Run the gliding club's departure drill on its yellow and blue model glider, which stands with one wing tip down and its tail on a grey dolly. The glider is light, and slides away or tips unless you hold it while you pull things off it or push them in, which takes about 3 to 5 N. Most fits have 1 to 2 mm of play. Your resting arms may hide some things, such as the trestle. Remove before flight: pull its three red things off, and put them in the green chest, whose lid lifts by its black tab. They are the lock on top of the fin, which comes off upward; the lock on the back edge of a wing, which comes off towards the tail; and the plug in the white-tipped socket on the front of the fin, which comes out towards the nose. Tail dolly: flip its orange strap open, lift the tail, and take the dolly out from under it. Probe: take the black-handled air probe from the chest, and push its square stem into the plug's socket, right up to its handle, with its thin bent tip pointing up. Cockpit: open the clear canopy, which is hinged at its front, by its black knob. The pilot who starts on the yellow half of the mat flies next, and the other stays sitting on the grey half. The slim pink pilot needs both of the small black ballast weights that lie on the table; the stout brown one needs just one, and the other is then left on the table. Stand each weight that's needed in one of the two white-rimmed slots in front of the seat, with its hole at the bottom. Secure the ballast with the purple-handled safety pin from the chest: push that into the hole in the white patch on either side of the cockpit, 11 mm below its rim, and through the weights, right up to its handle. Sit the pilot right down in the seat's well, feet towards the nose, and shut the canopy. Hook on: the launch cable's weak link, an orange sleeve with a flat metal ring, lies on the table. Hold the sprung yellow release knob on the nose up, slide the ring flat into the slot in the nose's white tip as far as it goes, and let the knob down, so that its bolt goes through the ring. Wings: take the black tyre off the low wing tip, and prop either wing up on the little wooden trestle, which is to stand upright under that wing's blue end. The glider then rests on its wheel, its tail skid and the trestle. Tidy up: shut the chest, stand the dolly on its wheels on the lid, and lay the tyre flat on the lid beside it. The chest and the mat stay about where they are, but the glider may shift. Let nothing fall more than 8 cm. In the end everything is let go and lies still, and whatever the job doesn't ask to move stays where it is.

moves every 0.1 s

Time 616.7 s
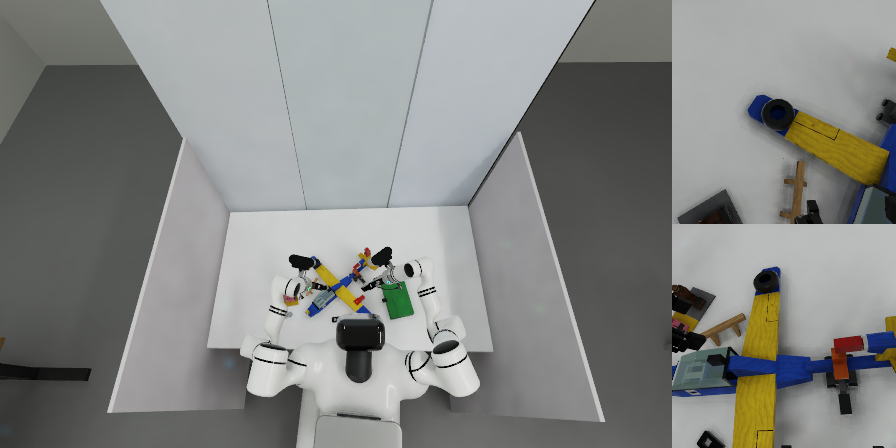C563 R528851359461591510574525562062e580785301 L475856360522593528595487471062e439791287

R496500499501496500500e501500500
R486501496505487500500e504498502
R473502490510476501500e508497503
R465505482513467502500e510495504
R463509472513463502500e512494505
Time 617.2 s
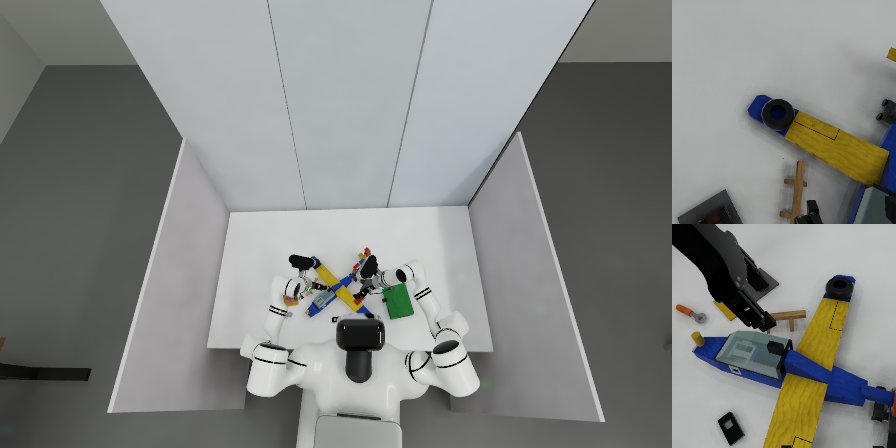C563 R516853353456589507542514590062e582783302 L475856360522593528595487471062e439791287

R467513463511463503500e512493506
R474515459510465503500e512493506
R483516459507470503500e511493505
R490513466505478503500e509494504
R496508481503488502500e506496503
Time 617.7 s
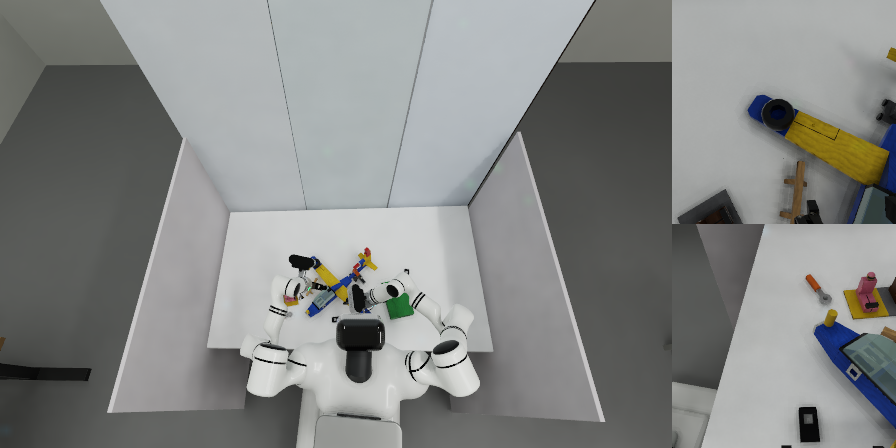C563 R505860333451587493488501599062e587781305 L475856360522593528595487471062e439791287

R500503494501495500500e503498502
hold
hold
hold
hold
R498502500
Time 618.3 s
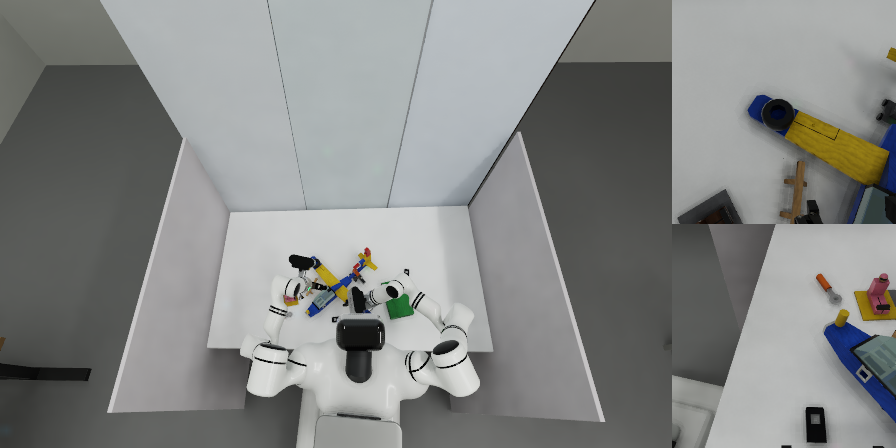C563 R505861332451587493486501599062e587780305 L475856360522593528595487471062e439791287

R497505500
R494507499500500501494
R493509499501500501494
R493510498500500500492
R494511497500500500494
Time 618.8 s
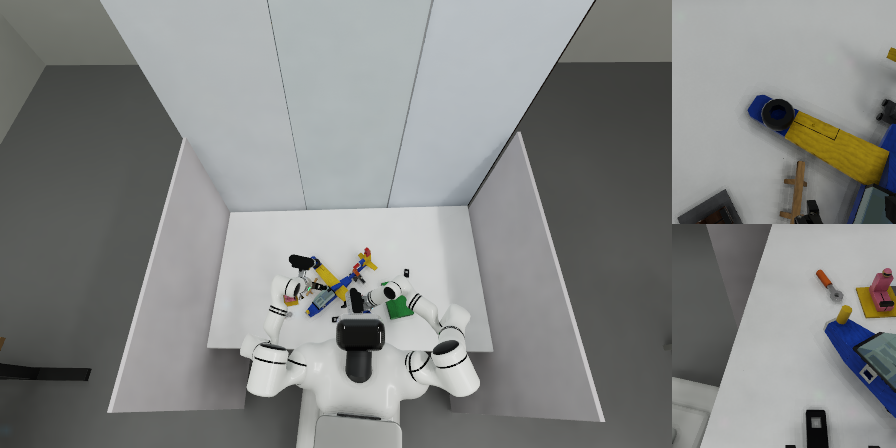C563 R503865332451587493486500599055e585781305 L475856360522593528595487471062e439791287

R493510498500500500492
R492510499500500500495e494499504
R492510499500500500493e494498505
R492509499500500500495
R493510498500500500493
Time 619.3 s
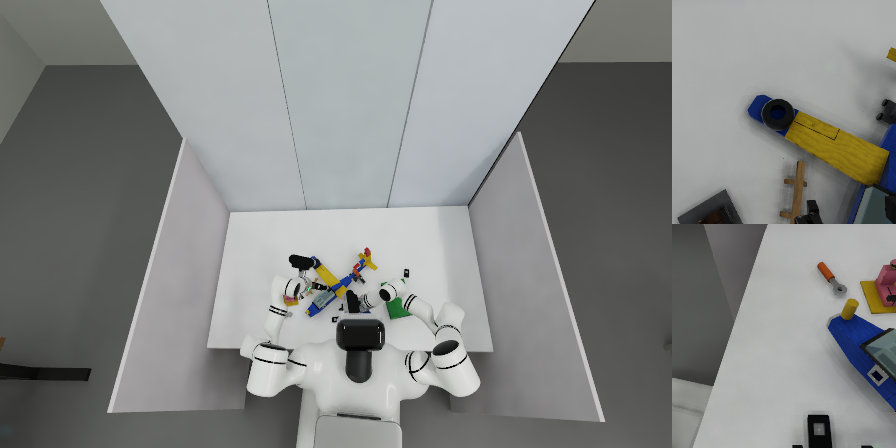C563 R500871332451587493487500599044e581782306 L475856360522593528595487471062e439791287

R492510498500500501495
R492510498500500501493
R492509498500500500495e492498505
R492509498500500500493e492497507
R493508500500500500495
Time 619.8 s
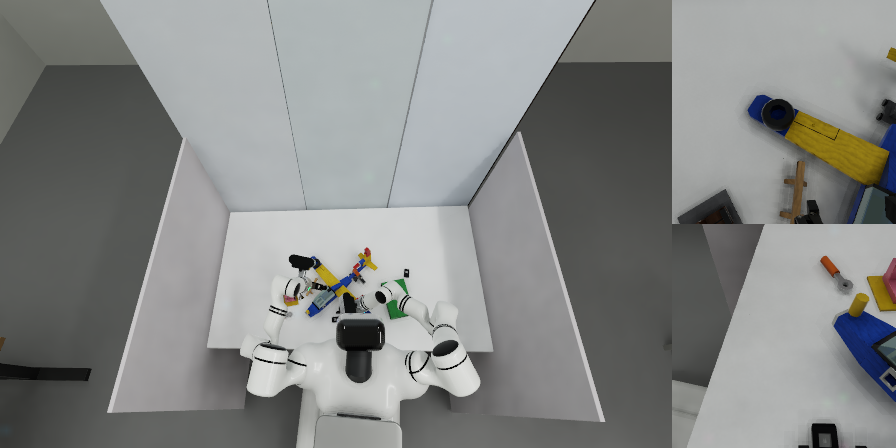C563 R497876331451587493487500599035e578782307 L475856360522593528595487471062e439791287

R495505500
R494504498
R494506499
R494506498
R493505499e495497505
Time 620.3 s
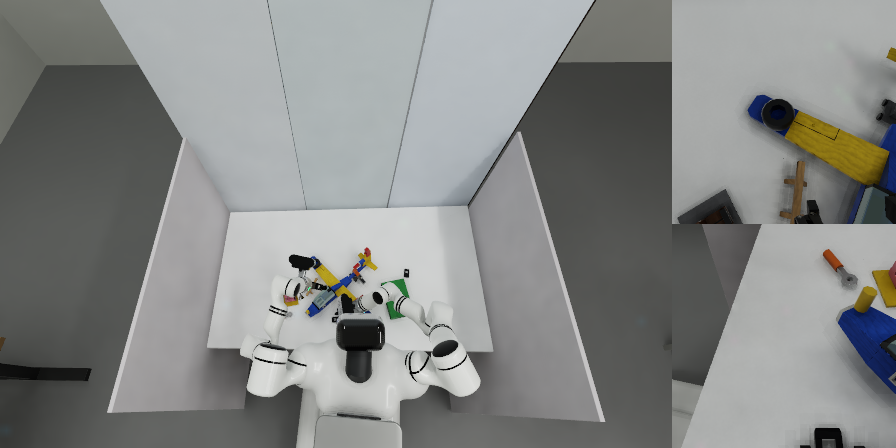C563 R495879331451587493487501599034e574782307 L475856360522593528595487471062e439791287

R494504499e496496506
R496503501
R498503501
R497502499
R497500499500500501467
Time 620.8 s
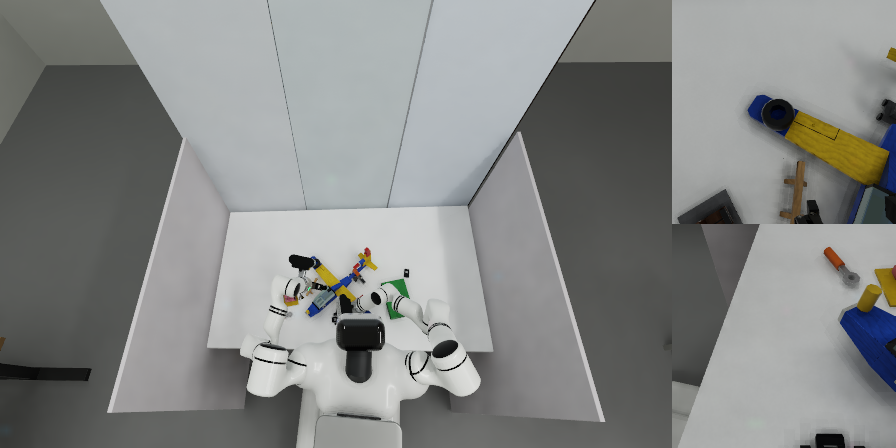C563 R494881331451587493486500599027e573782308 L475856360522593528595487471062e439791287

R498499500500500501467
R499500500500500500479
R499500500500500500479
R499500499500500500479
R499497499
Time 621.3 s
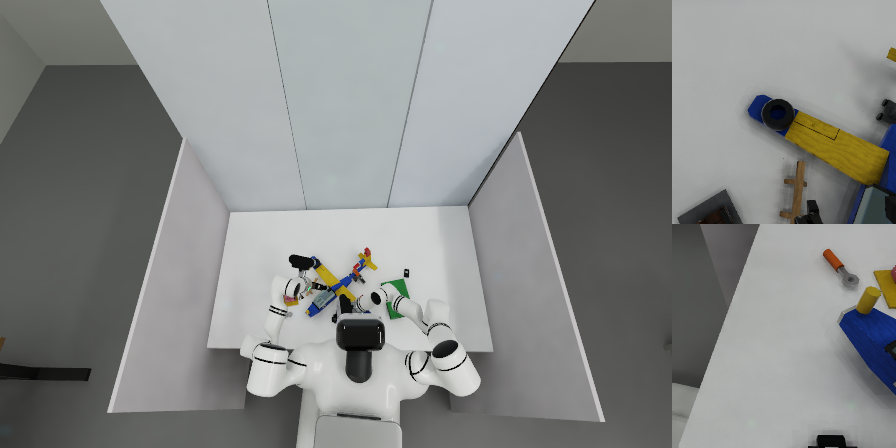C563 R494880331451587493487501599022e573781309 L475856360522593528595487471062e439791287

R499494500
R502492501e509492509
R504491501e510491511
R502491504
R502495503
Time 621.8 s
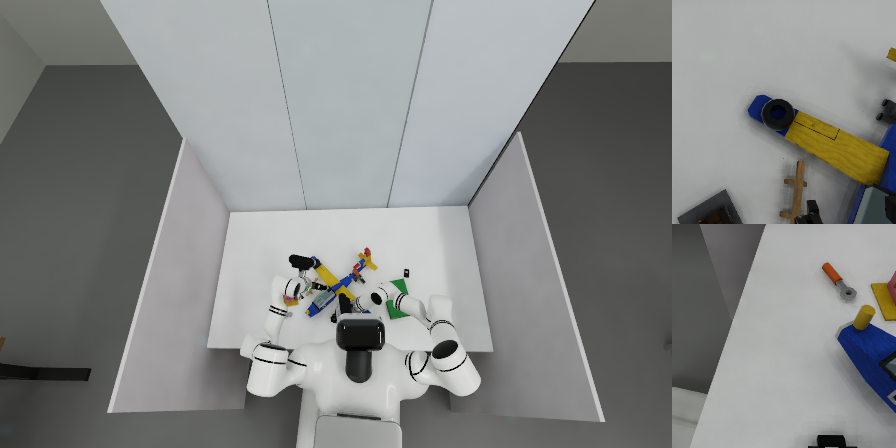C563 R493876330451587493487501599022e575779311 L475856360522593528595487471062e439791287

R503499501
R503500501
R502501501
R502501501
hold
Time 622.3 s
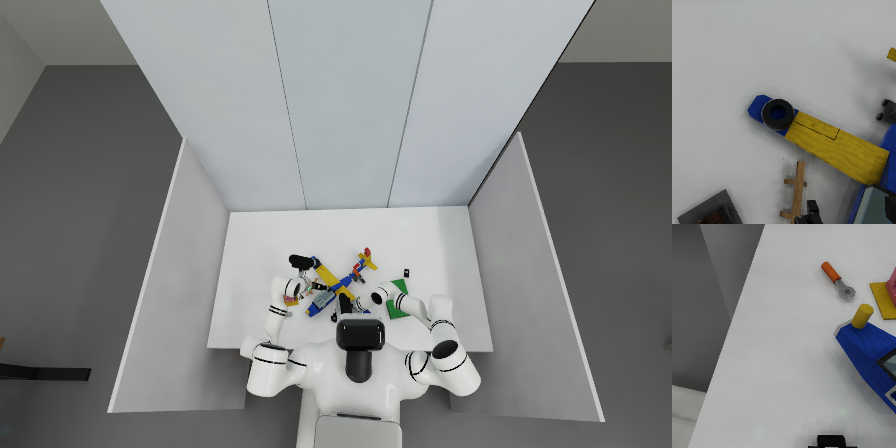C563 R493876331451587493487500599022e576779311 L475856360522593528595487471062e439791287

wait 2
R500500497501498500490e502502497
R498500488504493501490e504506491
R495500478507486503490e506511482
R492498471510481504490e506516474
R491494473513480505490e506518467
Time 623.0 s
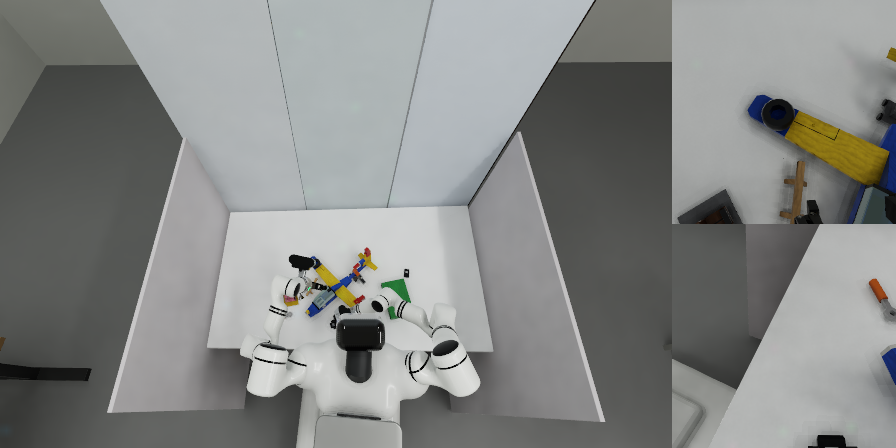C563 R492875323449586494464486592022e578783304 L475856360522593528595487471062e439791287

R492491481516481505490e505518463
R495489493519483504490e503516460
R498487503521486502490e501514460
R503486511520490500490e499511463
R508487516517493498490e497508468
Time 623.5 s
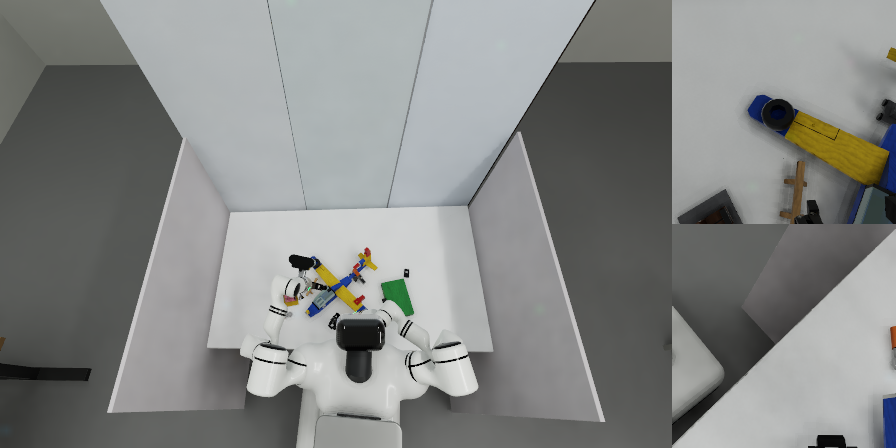C563 R492869324447584510440455567022e579790286 L475856360522593528595487471062e439791287

R510490516513496498490e496505475
R507494510508498499490e497503484
R503498503e498501493
hold
R498499500
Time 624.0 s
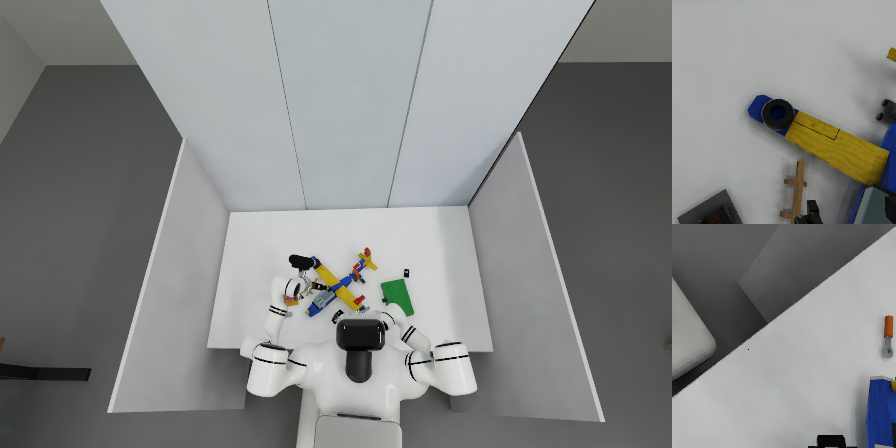C563 R495867327449584517437450560022e579792280 L475856360522593528595487471062e439791287

R498499500
hold
hold
R503501499501500500490e502500496
R513503496505497499490e511499486
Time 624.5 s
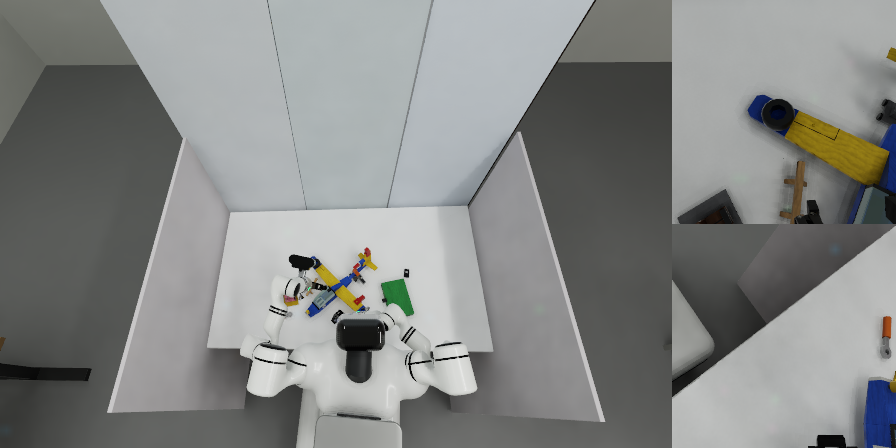C563 R495867327448584518437448558022e580791277 L475856360522593528595487471062e439791287

R526506490510493499490e522497473
R536507480513492498490e530492460
R538505469513491497490e532487451
R533499461512490498490e528482449
R526494460510492499490e523478451
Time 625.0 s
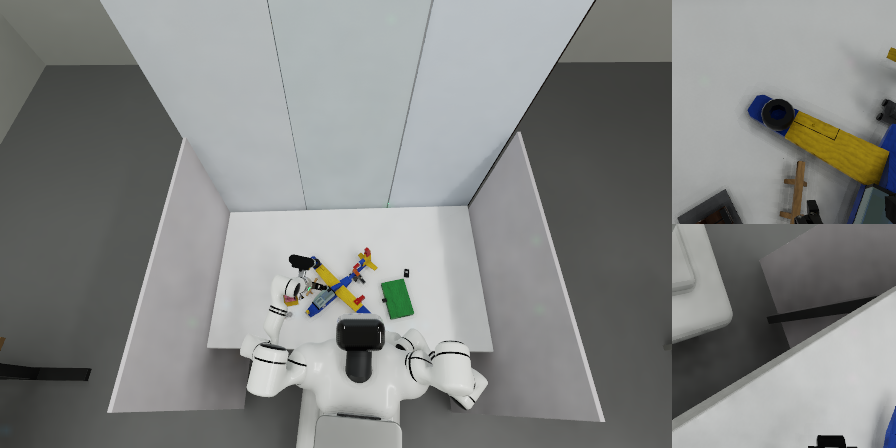C563 R509866314446579528427439532022e592786258 L475856360522593528595487471062e439791287

R518493464507494499490e516479460
R510494476504497499490e509486475
R505498490e504493490
R502499498
hold
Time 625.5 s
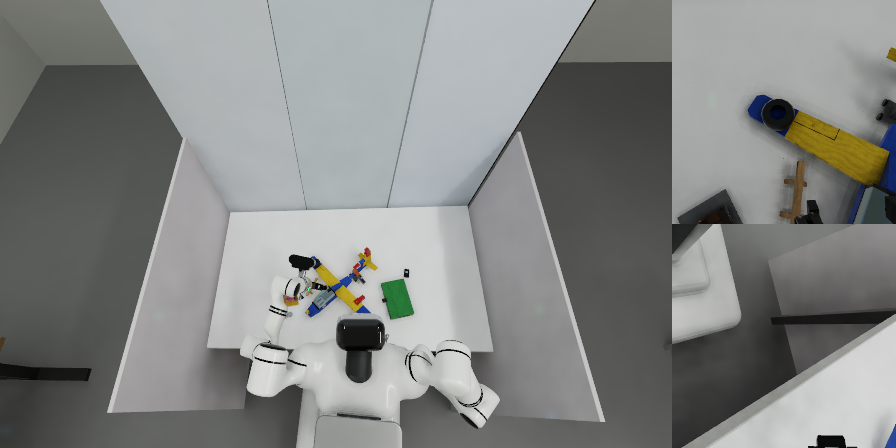C563 R512864306445578530426438526022e596781248 L475856360522593528595487471062e439791287

hold
hold
hold
hold
R500502502502499500490e501500502
R500506509506496498490e500502505
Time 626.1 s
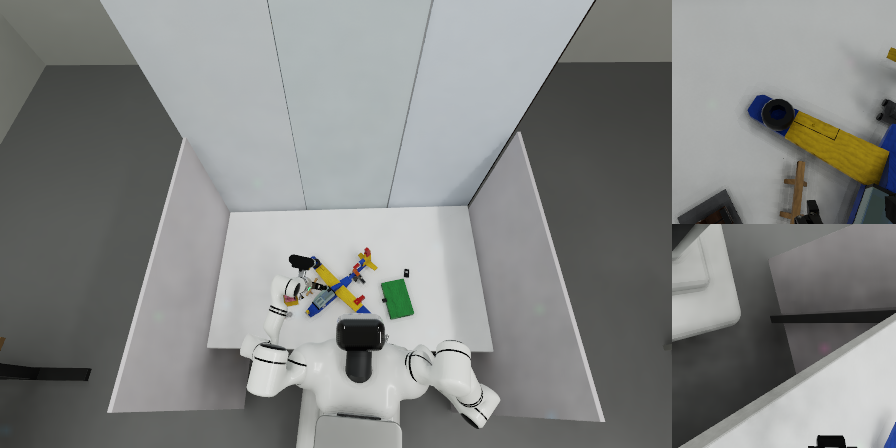C563 R513865307445578531425438523022e596781248 L475856360522593528595487471062e439791287

R501511517512492496490e498505508
R498512526518488495490e495507509
R495513529523485493490e492508511
R491512530526483492490e491509513
R486509526528479492490e490510515
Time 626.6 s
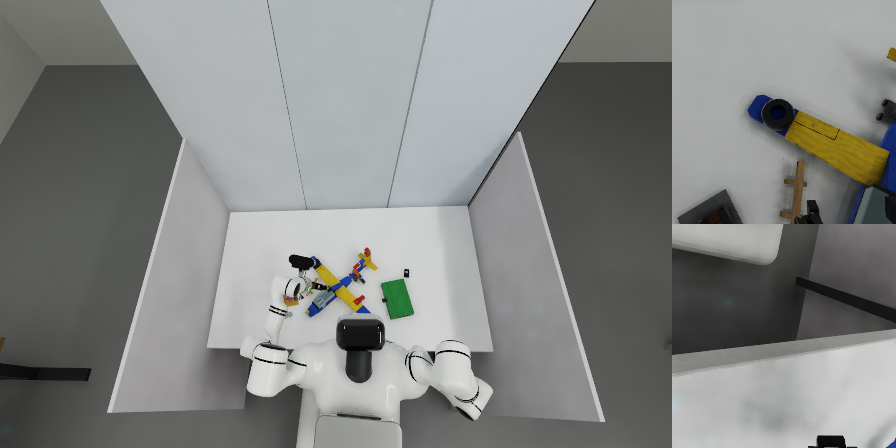C563 R512872319445571545417449479022e593785253 L475856360522593528595487471062e439791287

R481506521529476492490e489510516
R477504514529475492490e488509515
R473501506528474493490e488508515
R472499498525475494490e488507514
R474498493522477496490e489506512
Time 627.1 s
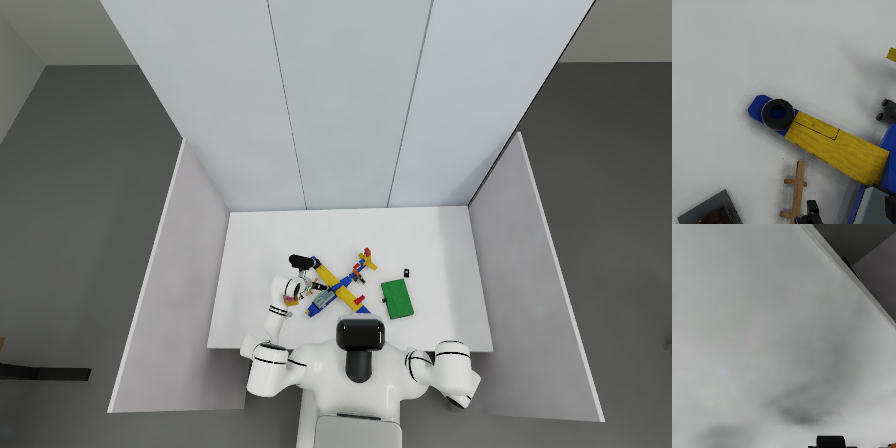C563 R501874322433556548434485426022e588788260 L475856360522593528595487471062e439791287

R477498490518481498490e491505510
R482498490514485498490e493504508
R487497493507492500490e496502505
R493497498503497500490e498501502
R497499500
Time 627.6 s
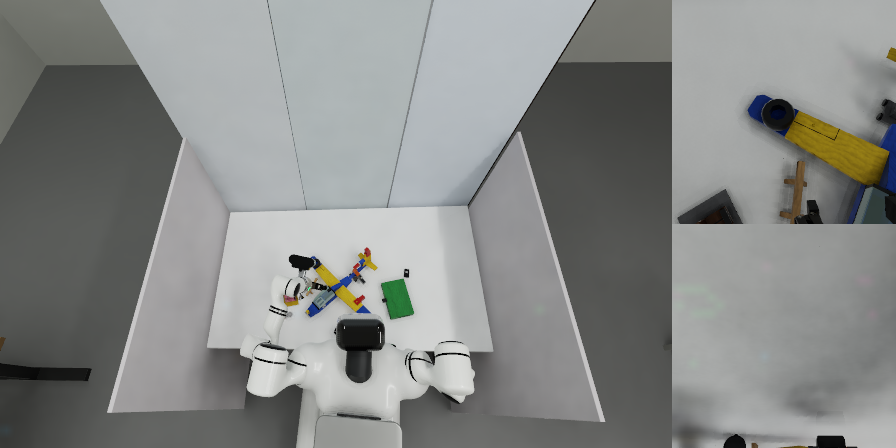C563 R496874319426550544449501414022e586790263 L475856360522593528595487471062e439791287

R498499501
R498499501
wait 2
R499502500
R499504500
R500506501
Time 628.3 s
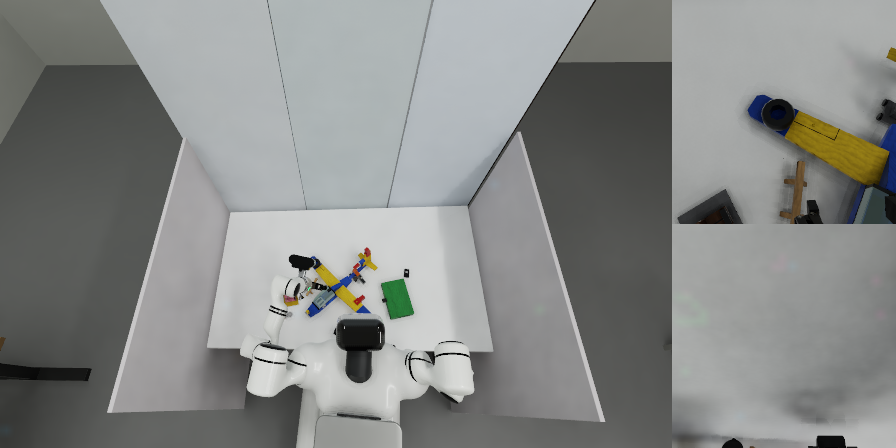C563 R495875318426550544449500414022e584790264 L475856360522593528595487471062e439791287

R499506502
R499506501
R499504501
R499502502
hold
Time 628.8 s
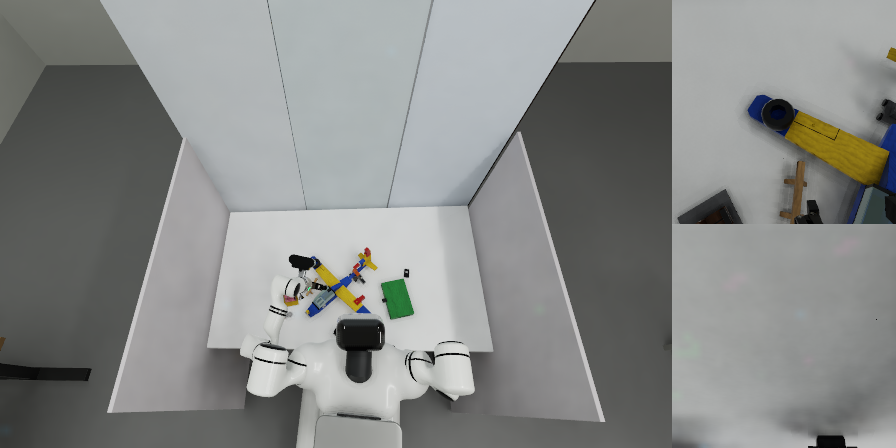C563 R495878318426550544449500414022e582791265 L475856360522593528595487471062e439791287

R500500501500500501514
R501500501500500501513
R500500501500500500511
hold
hold
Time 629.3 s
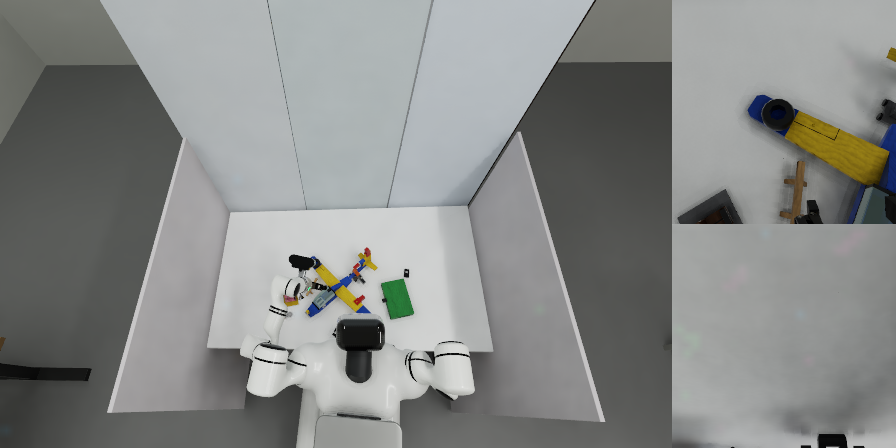C563 R495878319425550544449500414033e582791265 L475856360522593528595487471062e439791287

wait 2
R502499499
R504497498
R506497497
R507500495
R506500496
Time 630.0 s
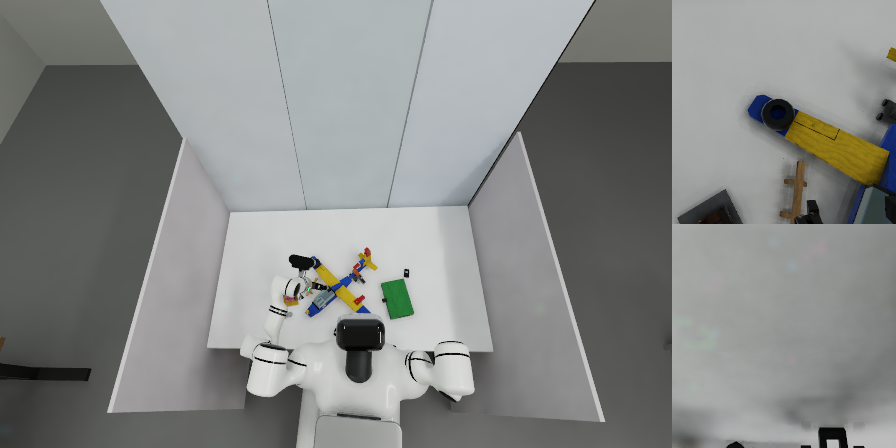C563 R496876318425549545449500414033e584790264 L475856360522593528595487471062e439791287

R505499496
R506497496
R507496495
R506495495
R504493496
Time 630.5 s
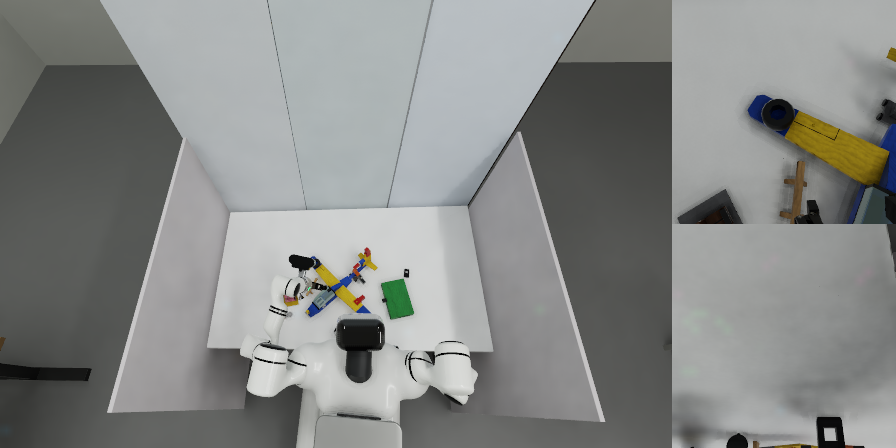C563 R498873317425549545449500414033e588789262 L475856360522593528595487471062e439791287

R502495498e509497501
R502499498e506498503
R503501499
hold
hold
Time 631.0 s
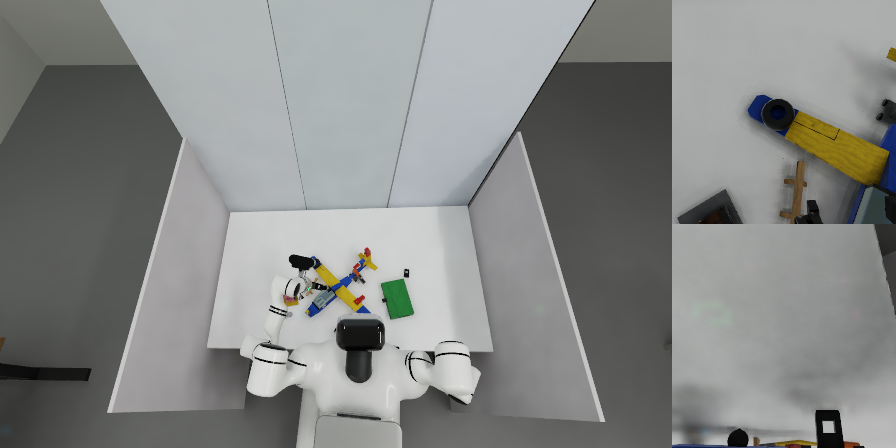C563 R499872317425549545449500414033e590788262 L475856360522593528595487471062e439791287

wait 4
R501499500e502499500
R504495501e507497499
R508490503498501499500e513494497
R512485503498501498500e519491495
R517480503498501498500e523488494
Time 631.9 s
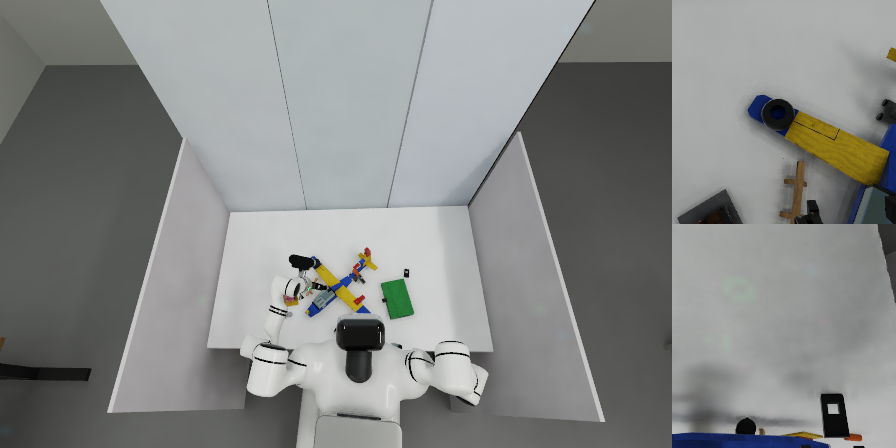C563 R501867318426551544448498415033e596785261 L475856360522593528595487471062e439791287

R520476503498502498500e526485494
R522472505499502497500e527482493
R521470504498504497500e526481493
R521468503499503497500e524480493
R519469503499504498500e522480494
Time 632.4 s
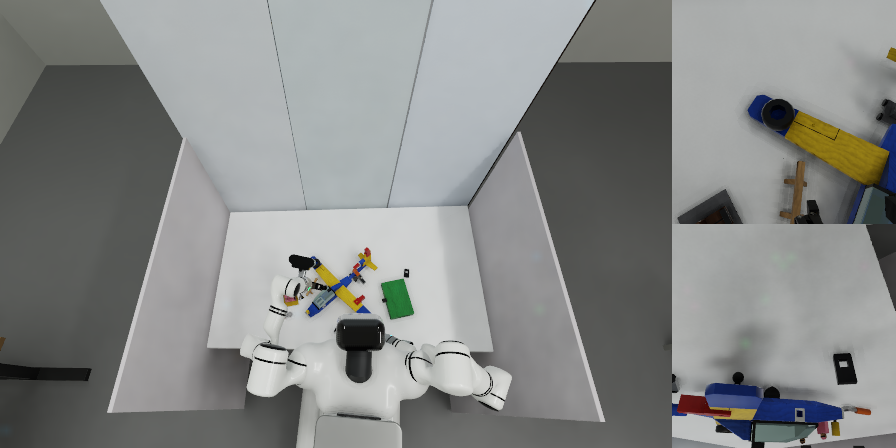C563 R510850320430554546443497418033e608777259 L475856360522593528595487471062e439791287

R517473503499504498500e518483496
R512478502e513486497
R508487500e508491498
R505496500e503496498
R503500500
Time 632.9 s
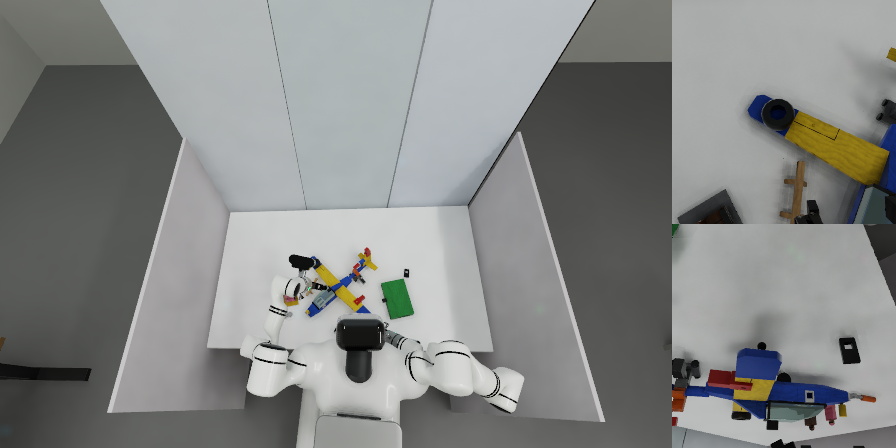C563 R515843321432556548442498419033e613772258 L475856360522593528595487471062e439791287

hold
hold
hold
R505504508500503499500e497503498
R516515529500508496500e493509504
R531527555500515493500e487516513
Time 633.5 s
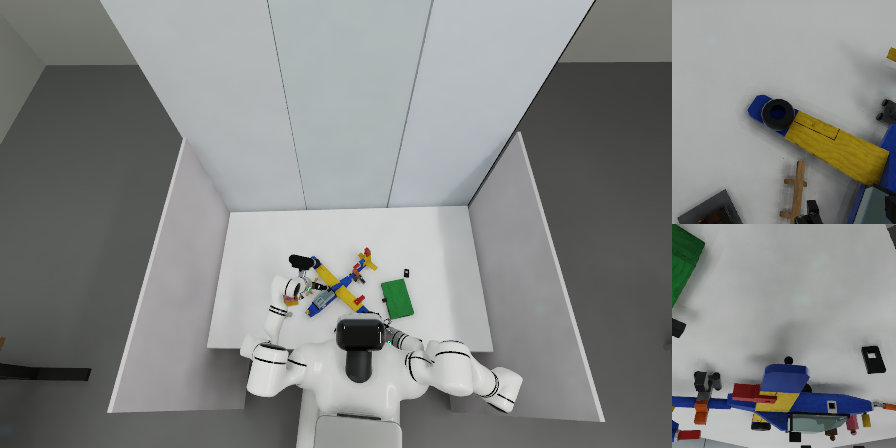C563 R521848329439559553434500425033e611774259 L475856360522593528595487471062e439791287

R545532579501521491500e481522522
R557531592500527492500e476525527
R565526593499533495500e471525530
R566522583498537498500e467523531
R562520566497537500500e465520530
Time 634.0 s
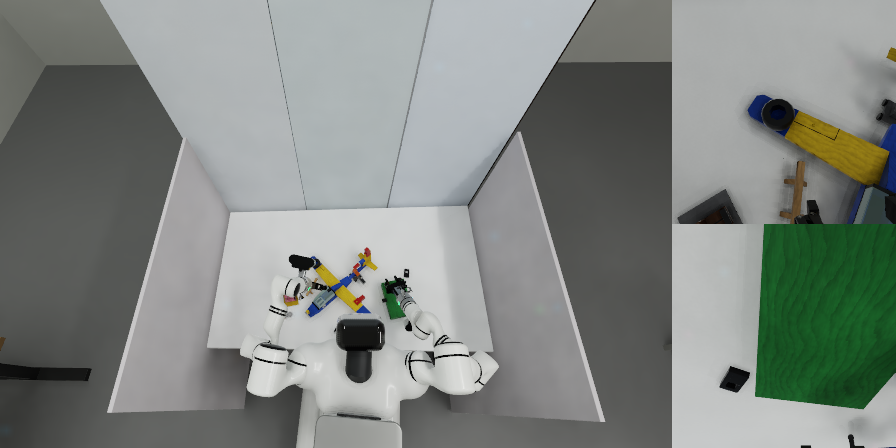C563 R556863373484566574404506474033e598785272 L475856360522593528595487471062e439791287

R552518546496534503500e465516527
R539518527496529504500e469511521
R526516512496523504500e475508516
R511510504497513503500e484504510
R501504502499504501500e493502504
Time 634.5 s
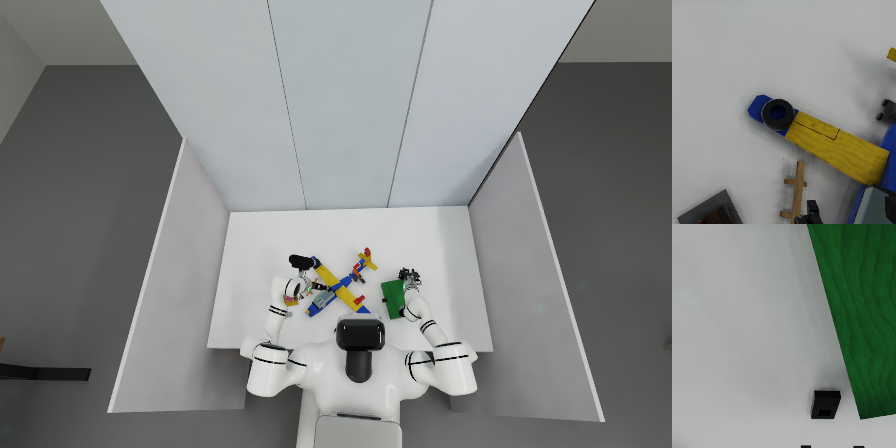C563 R573870383511570570401501515033e587789281 L475856360522593528595487471062e439791287

R498501501
R498500501
R498499501
R498499501
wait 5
R500503499
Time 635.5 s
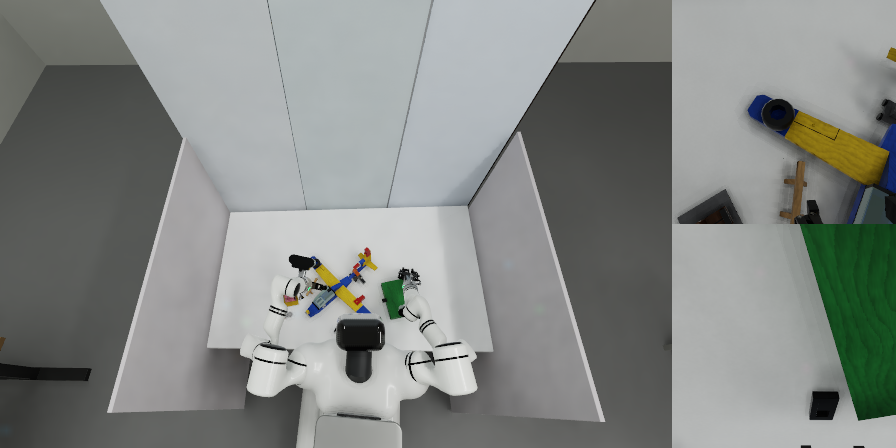C563 R573870383511570570401501515033e586790281 L475856360522593528595487471062e439791287

R500506498
R500509497
R500511497e502499504
R501511496e503499505
R502509498
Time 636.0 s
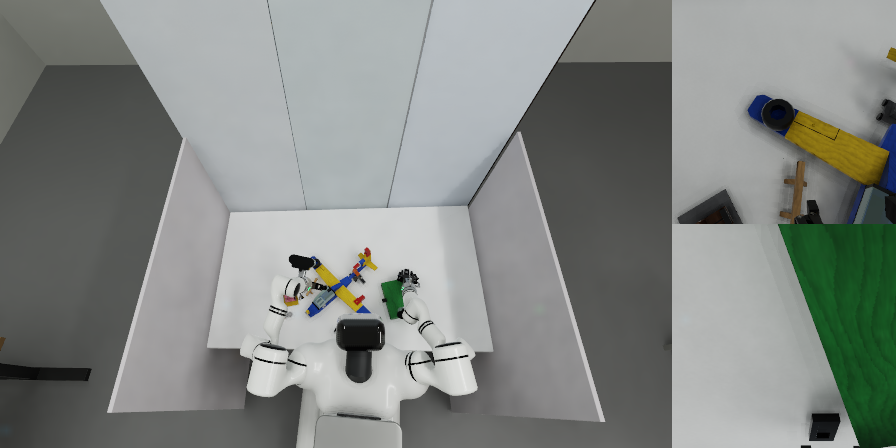C563 R573875382511570570401500515033e585790282 L475856360522593528595487471062e439791287

R503506499
R500506500
R499507502
R499507501e502498509
R499505502e504497510
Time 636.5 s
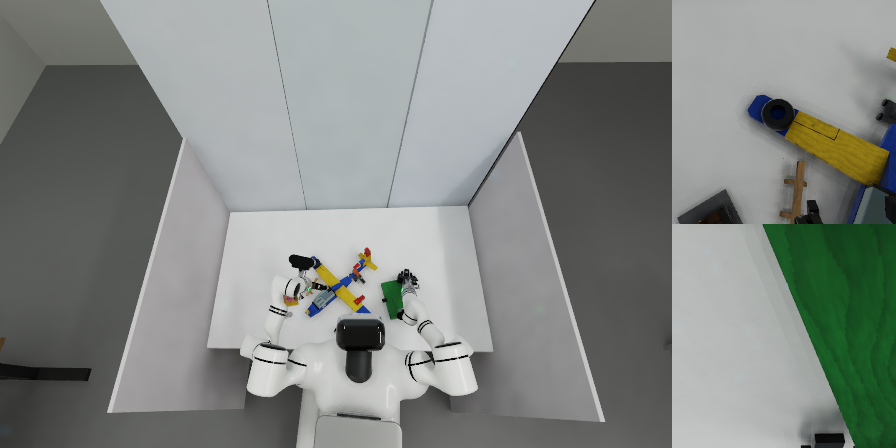C563 R573878382511571570401499516033e585790284 L475856360522593528595487471062e439791287

R503502505
R504503504
R501502503
R500501502
R499501501500501500467
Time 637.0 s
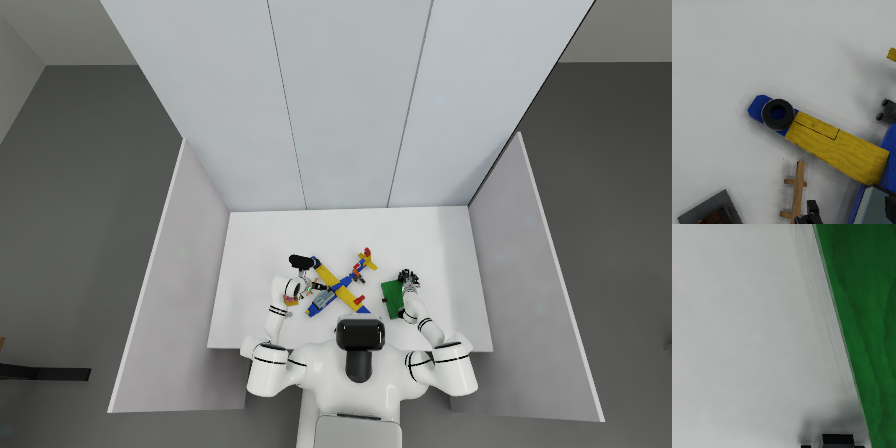C563 R574879383511570570401501515027e585789286 L475856360522593528595487471062e439791287

R499501500500501500467e503498505
R499500499500500500479e505498504
R502500500500499500480
R502501500500500500480
R501498499
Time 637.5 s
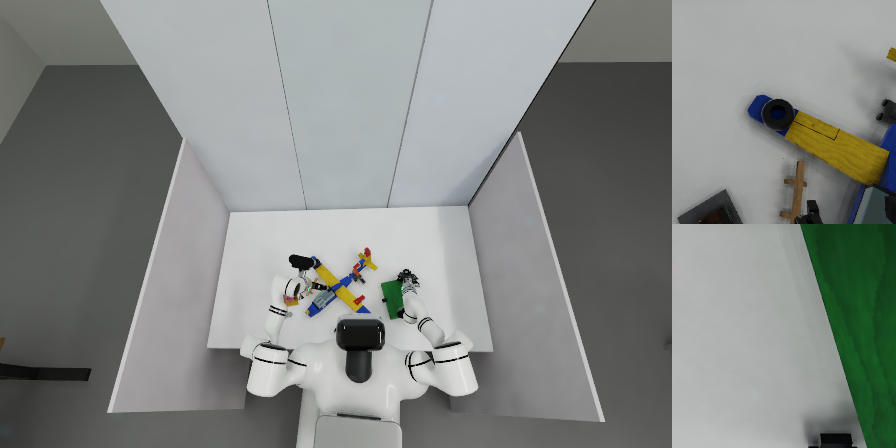C563 R573879383511570570401500515021e586789287 L475856360522593528595487471062e439791287

R501494499
R501491500
R502490499
R501493499
R501496499
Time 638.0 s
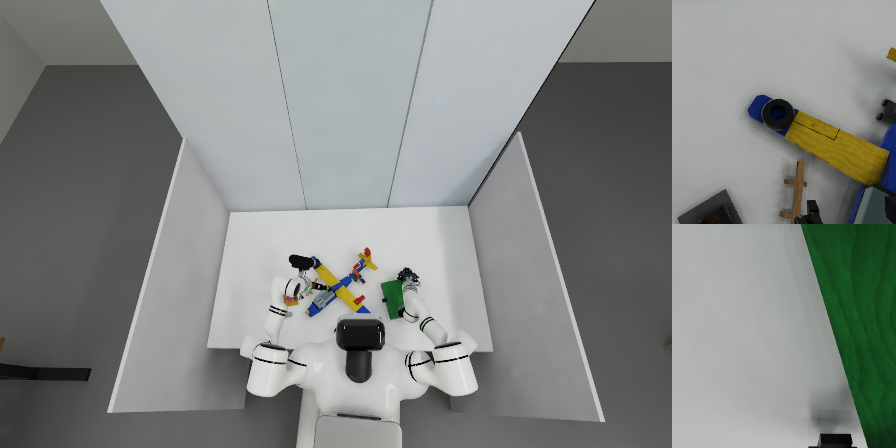C563 R573875383511570570401500515021e588788286 L475856360522593528595487471062e439791287

Re507496505
Re506497505
R502499501
hold
hold
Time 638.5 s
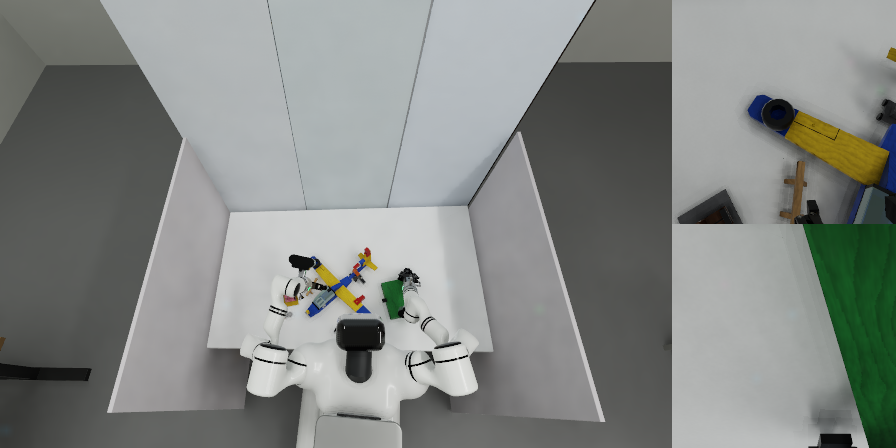C563 R574875383511570570401500516021e590787287 L475856360522593528595487471062e439791287

hold
hold
hold
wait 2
R498498502500502501490e500499503
R493493507500505505490e498499507
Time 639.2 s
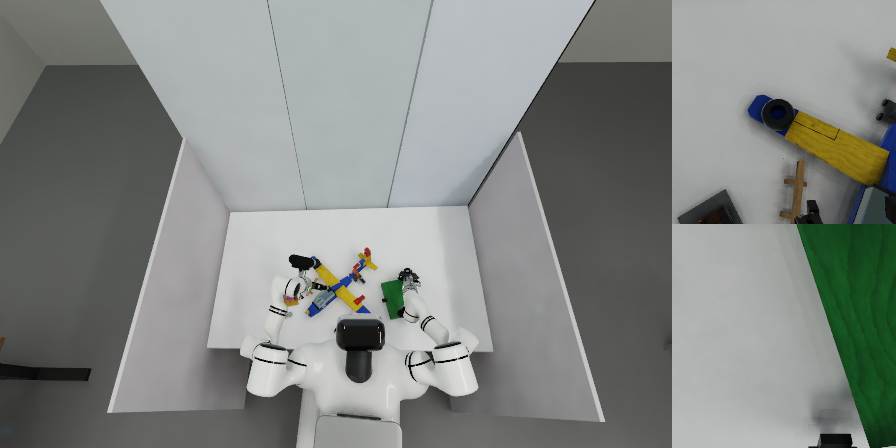C563 R573875383512571570402499518021e590787289 L475856360522593528595487471062e439791287

R485486513500509510490e497498512
R478481517500513514490e495496518
R468477517499514517490e493495522
R458474514497515520490e491493525
R447473507494515522490e489491527
